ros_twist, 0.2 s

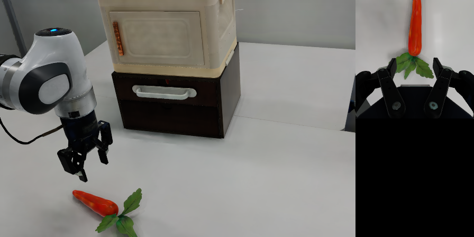R 533 0 150, -1 0 -100, 100 -5 -1, 69. Camera 59 -615 751, 67 50 -55, 52 -84 -12

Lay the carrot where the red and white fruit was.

twist: {linear: {x: 0.000, y: 0.000, z: 0.000}, angular: {x: 0.00, y: 0.00, z: 0.00}}
gripper: {position: 0.069}
